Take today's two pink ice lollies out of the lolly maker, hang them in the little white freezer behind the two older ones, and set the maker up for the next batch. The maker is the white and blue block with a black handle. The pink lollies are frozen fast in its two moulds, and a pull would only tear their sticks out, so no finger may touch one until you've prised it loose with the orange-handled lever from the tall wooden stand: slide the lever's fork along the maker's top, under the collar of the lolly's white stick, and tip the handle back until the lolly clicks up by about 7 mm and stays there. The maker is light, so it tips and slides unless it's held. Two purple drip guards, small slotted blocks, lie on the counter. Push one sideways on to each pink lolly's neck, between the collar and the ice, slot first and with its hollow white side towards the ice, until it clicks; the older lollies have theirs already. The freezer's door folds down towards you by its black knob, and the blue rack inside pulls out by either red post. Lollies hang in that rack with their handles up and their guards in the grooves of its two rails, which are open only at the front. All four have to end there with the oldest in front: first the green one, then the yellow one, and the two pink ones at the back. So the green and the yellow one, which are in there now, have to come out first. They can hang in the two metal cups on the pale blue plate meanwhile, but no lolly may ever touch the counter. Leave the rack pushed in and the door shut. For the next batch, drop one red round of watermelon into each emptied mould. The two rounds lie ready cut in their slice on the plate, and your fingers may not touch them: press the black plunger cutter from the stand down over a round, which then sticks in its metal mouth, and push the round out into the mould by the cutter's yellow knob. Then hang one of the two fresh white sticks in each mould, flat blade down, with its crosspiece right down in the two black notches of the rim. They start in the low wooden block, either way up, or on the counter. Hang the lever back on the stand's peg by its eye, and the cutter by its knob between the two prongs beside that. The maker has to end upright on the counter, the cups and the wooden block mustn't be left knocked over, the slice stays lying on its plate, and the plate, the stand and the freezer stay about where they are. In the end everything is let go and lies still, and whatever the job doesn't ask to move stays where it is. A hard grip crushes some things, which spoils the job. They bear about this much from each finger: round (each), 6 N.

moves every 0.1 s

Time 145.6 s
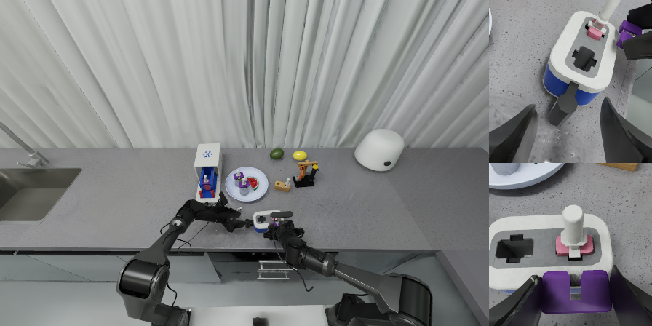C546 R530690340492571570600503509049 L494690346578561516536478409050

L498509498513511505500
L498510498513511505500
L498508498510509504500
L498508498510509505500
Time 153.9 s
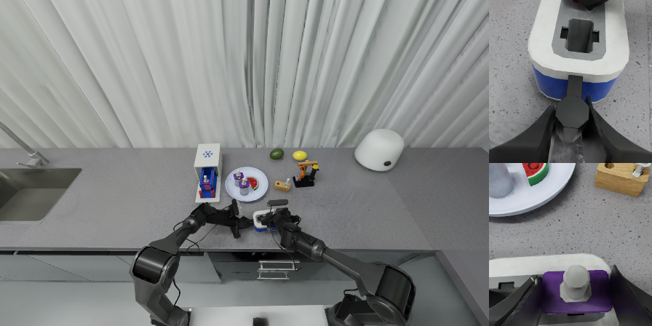C546 R530690353494570571600500509049 L501702348575565516520501402020

R500500500500500500514 L500500499500500500529
R500500499500500500513 L500500499500500500529
R500500499500499500510 L500499500500500500522
R499500497 L496500506
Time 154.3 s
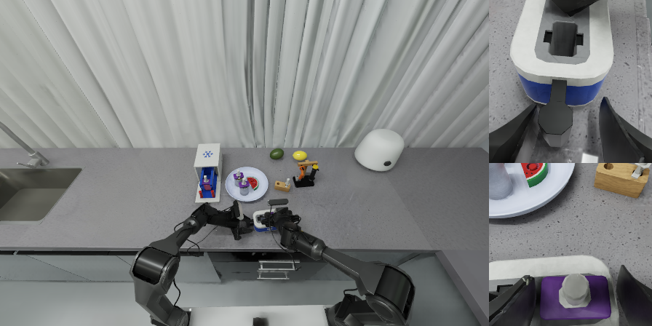C546 R530690354494570571600500509060 L502702346576564513517500401047

R499500497 L495500507500497500500
R499500497 L496500507500497500500
R501497488 L490494504
R502494479 L483488502
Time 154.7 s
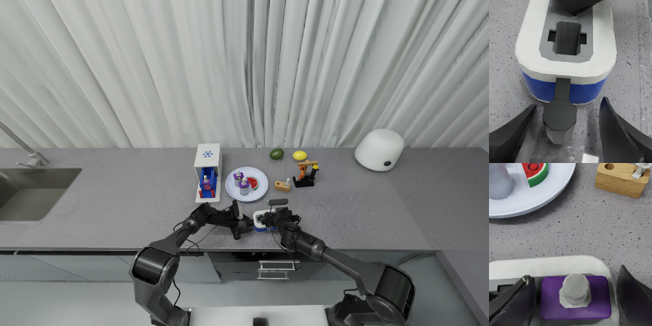C546 R530690353493570571599500510060 L501701346575564514518500402047

R508482468501499502500 L481477499499498503500
R513472461501499504500 L483469495498498506500
R522460465503498508481 L495465497497496509483
R527453471505497511481 L505465500497493511483
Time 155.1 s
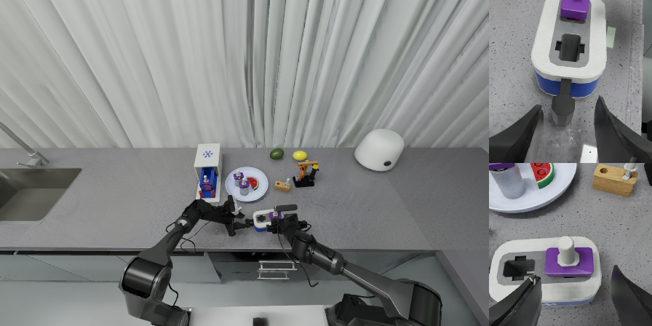C546 R532682344488568573599504512051 L496693346572568515520500402040

R530458483505497509491 L512471505497490511491
R532466494504499507500 L515476509498489510500
R526478500502499503500 L512482511499489507500
R523482509501499502500 L513484513500487506500
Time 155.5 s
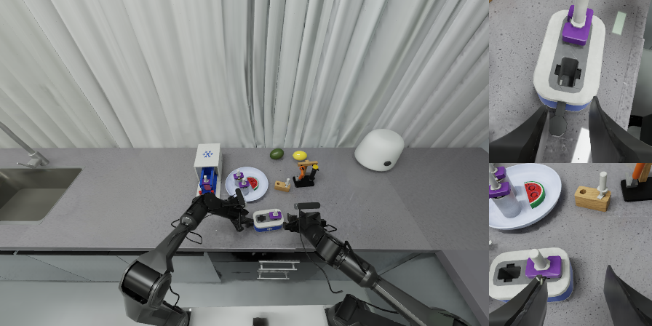C546 R546669340484563576599512512042 L501683345562577517529498404031

R521481518502500502500 L516486513500484507500
R513484517502499503500 L513490514501486505500
R511485522503499503500 L513492515501485505500
R512486529503499502500 L515492516502484504500
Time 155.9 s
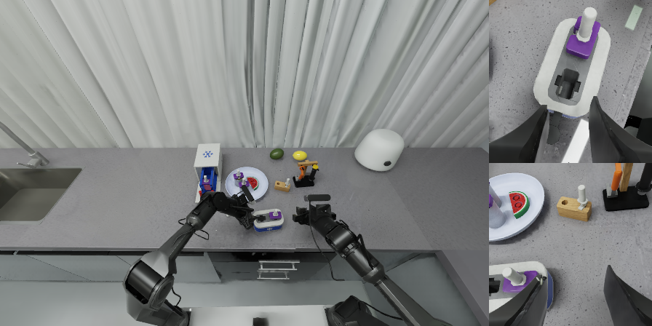C546 R553666344486564576599511509042 L504680346554581521539498408031

R508488528503498502500 L514492516503486503500
R511490530504498502500 L515492516505485503500
R515490532505498502500 L516491516506484503500
R514489530505499502500 L515491516506485502500
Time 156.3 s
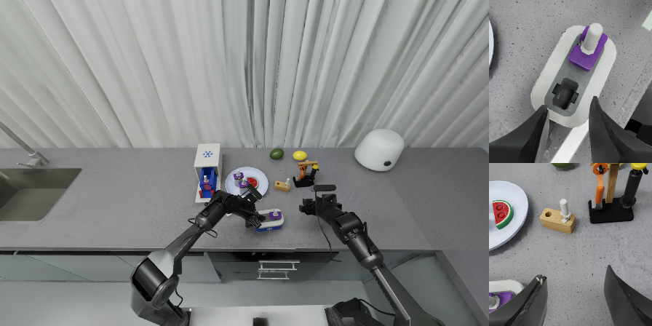C546 R561664354488564576599508509042 L509678346545585527554499416031

R516489532507498502500 L516490517507484500500
R518489535508499502500 L517490517508483499500
R517488533508499502500 L516490517509484498500
R518489535509499503500 L517489518510484497500
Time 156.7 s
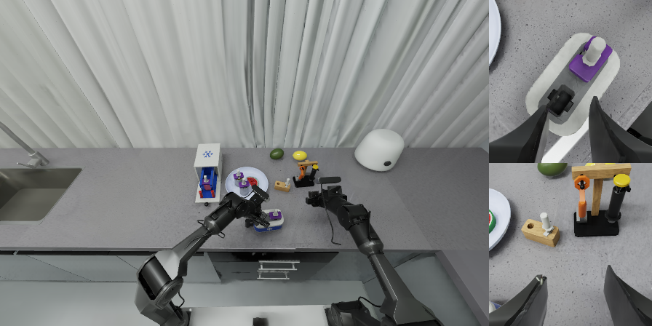C546 R568665361489564576599505510042 L513678345538587532565500424031

R520490537509499502500 L519487519512484496500
R518490537510499503500 L520485519512485496500
R518492538509499502500 L521484519514486494500
R519494540509499502500 L521484518514486493500
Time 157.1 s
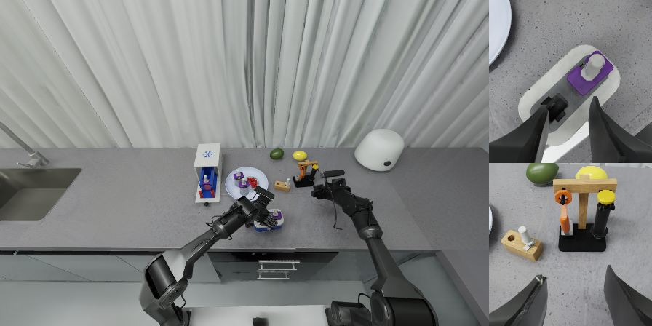C546 R576667372488562577599501514042 L517678345530586541579502438031

R518494539509500502500 L521484517515487493500
R515499540508500503500 L522483517516487491500
R513502541507500503500 L523482517516487490500
R510502538507501503500 L522482516516489490500
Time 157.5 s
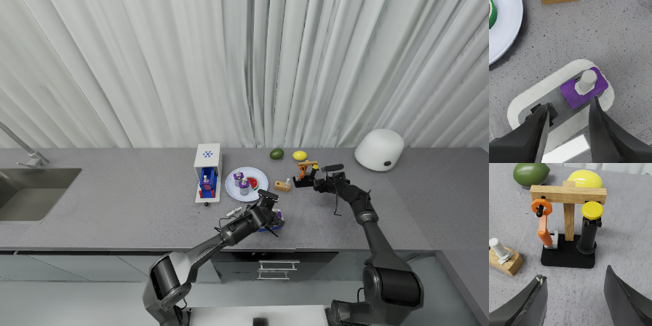C546 R582673384487562577598498518042 L521678346526582551588501453031

R507502536506501503500 L520483515516492491500
R505500532506501504500 L519483515516494491500
R503497528506502505500 L517484514515496492500
R502494524506502505500 L516486513514498493500
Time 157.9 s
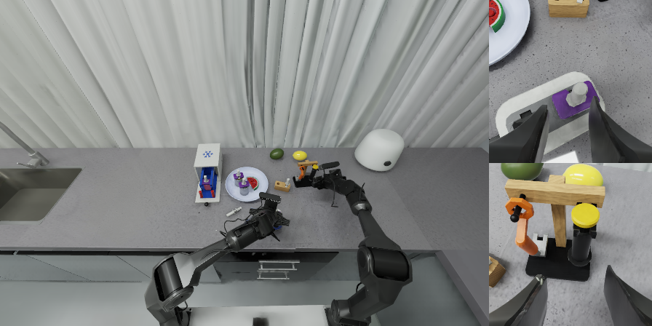C546 R584680393485564576598497521042 L524677346525577558593497464031

R501489518507503505500 L514486513513500495500
R501486515507503505500 L513486513512503497500
R500484514507503505500 L511486513512504498500
R500483513507503505500 L510486512512505498500
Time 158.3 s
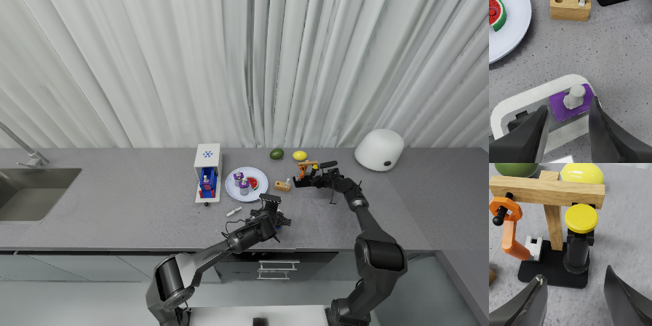C546 R584683396485564575598497522042 L525678346524576560594496467031

R500483512507503505500 L510485512512505498500
R500482512507503505500 L510485512512505498500
R500481512508503505500 L509486511510504499500
R500481511508503505500 L506489508508503500500
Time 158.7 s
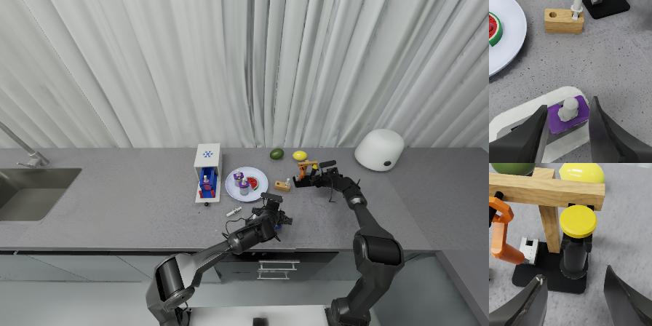C546 R585685399484565575597497523042 L527676348527572564593497464031

R499479509508504505500 L503493506505502500500
R499477507507504505500 L502494504503501500500
R498475505507504505500 L501496502
R498475504507504505500 L500498501
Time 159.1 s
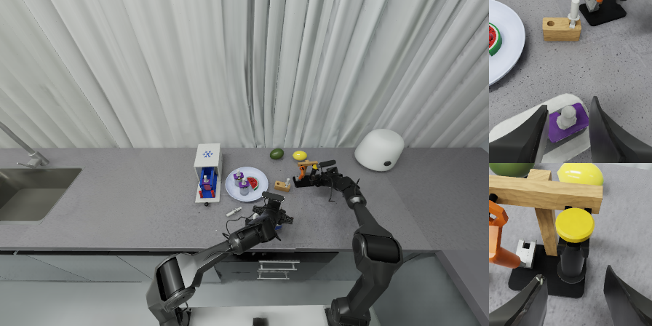C546 R585686400485564575597497523042 L528674349528570566593498463031

R498477503507504505500
R497477503507503505500
R497478503506503505500
R497482501505502503500
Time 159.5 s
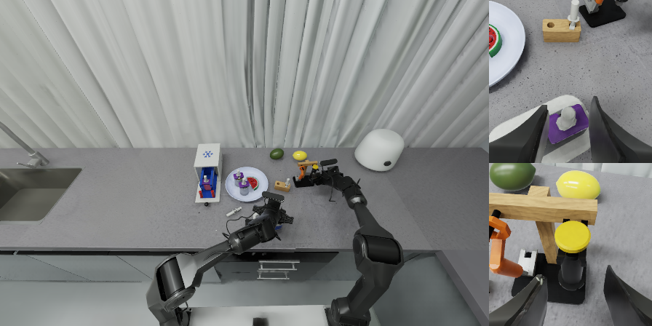C546 R585683401485561578598499520042 L528674349528570566593498463031

R498488501503501502500
R499495500
hold
hold
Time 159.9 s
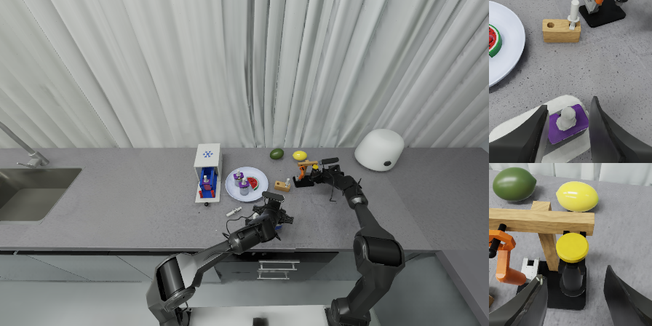C546 R585680401484559579598500519042 L528674349528570566593498463031

hold
hold
R499507503 L499507500501501500500
R498513507 L500514500502502500500
R497518511 L502519502502502500500
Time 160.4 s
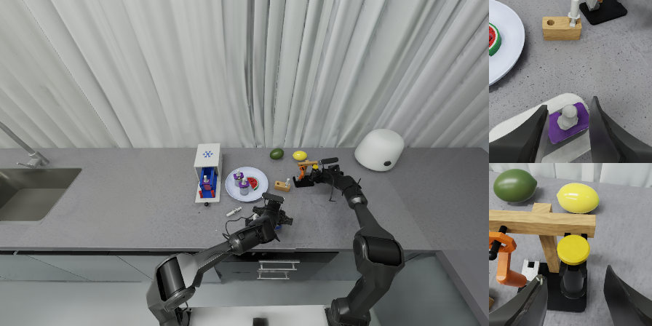C546 R584681402484558580598500519042 L528677350528569567592500462031

R497522513 L503517504502502500500
R498519511 L502511504
R499514510 L502511506
R499511510 L502511507
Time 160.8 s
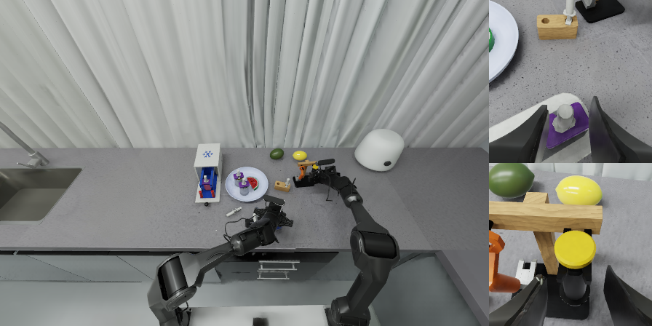C546 R584686405484559579598500519042 L530680350530568567591500460031

R498509510 L502511507
R498508507 L500508506
R498508506 L498504504
R499508506 L498501503
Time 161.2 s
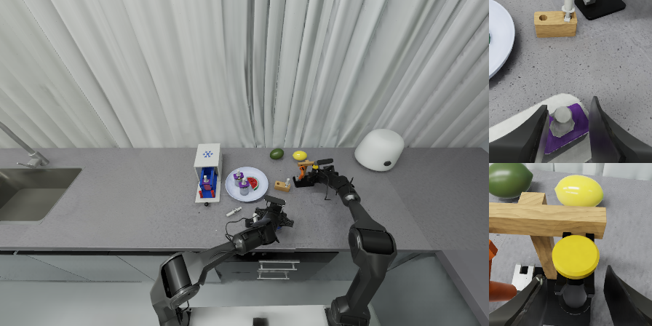C546 R583688407484559579598500519042 L530682351529568567591500459031

R499508507 L498501502
R499508507 L497501502
R499506505 L497501502
R499504503 L498501502
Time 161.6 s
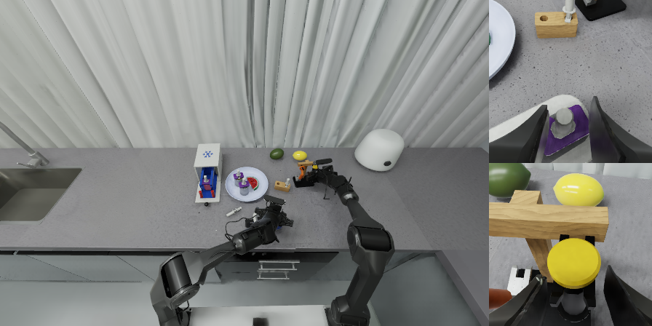C546 R583689409484559579598500519042 L530682352530568567591500460031

R499502502 L498501501
R499502501
R499502501 L499500500500500500469
R499503500 L500499500501500500469
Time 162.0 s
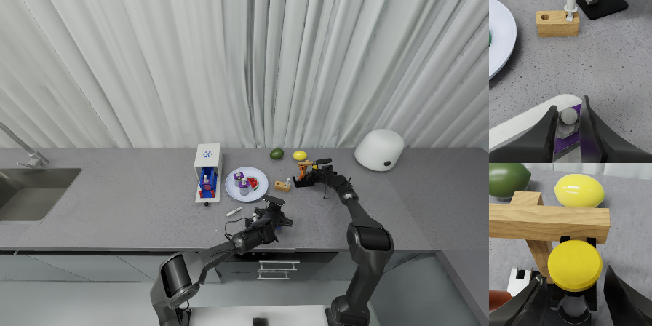C546 R583689409484559579598500519042 L530683352529568567592500460017

R499502500 L500499500501500499484
L501499499500501499488
L500499499500501500488
L501499499500501500488
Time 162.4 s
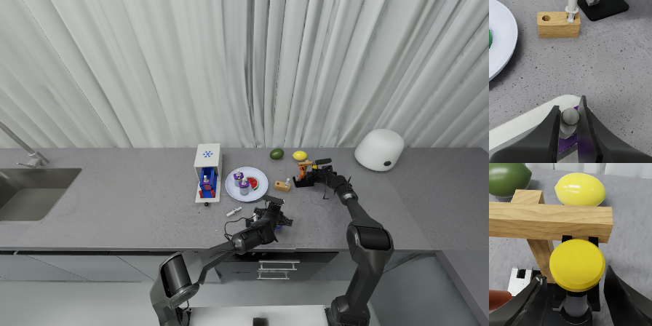C546 R583690409484559579598501519042 L529683352529568567592500460013

R501500500501500499460
R501500500501500499460
R500501500500500500474
R499501499500501501479
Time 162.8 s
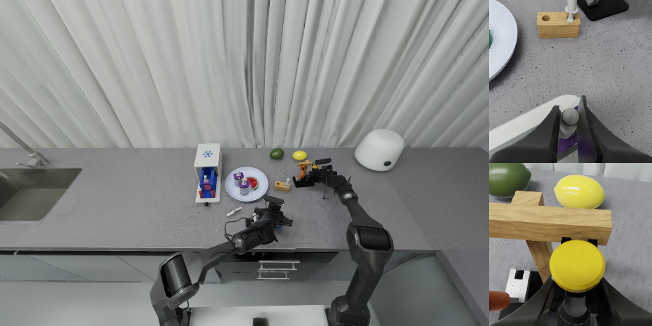C546 R583690410485558580598499520022 L530683352529568567592500460013

R499501499500501501479
R500501499500501501479
hold
hold
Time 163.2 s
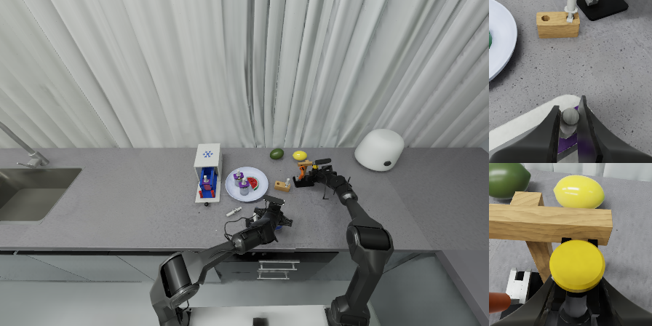C546 R583690410485558580598500519022 L530683352529568567591500459013

hold
hold
R500497498 L500490499
R500493498 L499481500
R500494499 L499467500
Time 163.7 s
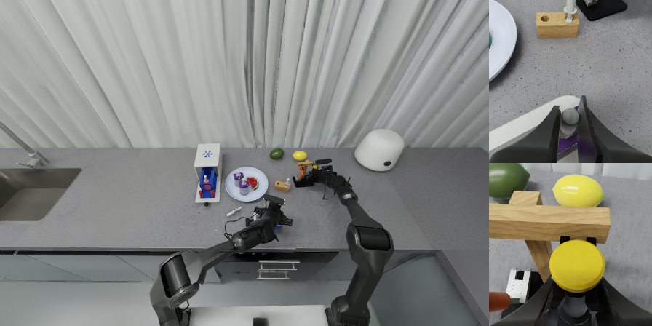C546 R583690409485558580598500518022 L530681352530569566591500459013

R500494499 L498456500
R500494500 L498462500
R500494500 L490463503
R500494500 L482464505500502501490
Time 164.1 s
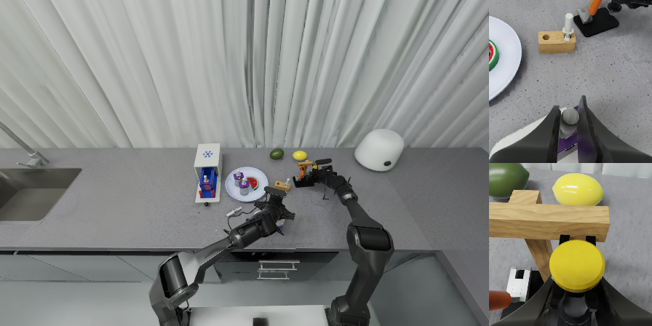C546 R583690409485559580598500518022 L529669352530569566591499459013

R500494500 L482469505
R500495497 L473473509500502501490
R501496493501501500490 L468479512500503500490
R502498490 L464482513500504500490
